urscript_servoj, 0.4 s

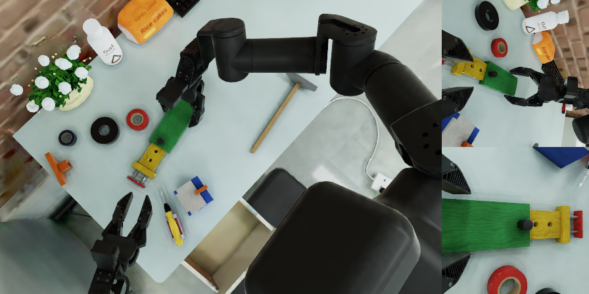R joints -47 -33 65 -73 -1 13 64, 468 -76 16, -9 49 -87, 98 20 0, 82. L joints -48 81 -95 -119 49 -10 -6, 357 152 137, 47 -75 -47, -85 -53 0, 37. Camera 199 22 998, 11 -12 -99, -73 -69 0
servoj([-0.8179, -0.5731, 1.1289, -1.2703, -0.0112, 0.2288, 1.1166]) # right
rq_move(62) # right
servoj([-0.8418, 1.4181, -1.6624, -2.0694, 0.8531, -0.1762, -0.0985]) # left
rq_move(168) # left

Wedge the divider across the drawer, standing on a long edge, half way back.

servoj([-0.8132, -0.5858, 1.1279, -1.2915, -0.0130, 0.2365, 1.1161]) # right
rq_move(185) # right
rq_move(170) # left
